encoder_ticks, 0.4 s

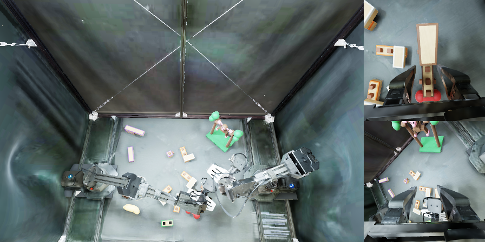R joints 21 -10 9 -35 101 145, 11 -170 275, 58 4 -81, -47 -80 -38, 49. L joints -15 52 -46 25 81 -80, -76 -115 57, 39 -20 -90, -49 -87 -2, 51. Camera -223 8 1241, 45 -1 -89, 1 -100 2
2290,1935,2149,1655,3193,3698,49,1874,2634,1521,2335,2967,1135,51

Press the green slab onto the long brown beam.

2290,1935,2149,1655,3193,3698,51,1782,2503,1657,2431,2934,1095,51
